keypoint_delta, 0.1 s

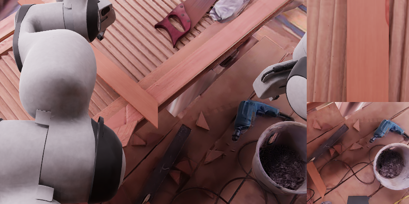R 293 629 335, -1 100 1, 96 0 28, 78. L -188 817 580, 0 100 0, 70 0 72, 76. Camera 944, 0 90 44, 100 0 0

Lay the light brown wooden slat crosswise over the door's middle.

L499475485504500502497500496
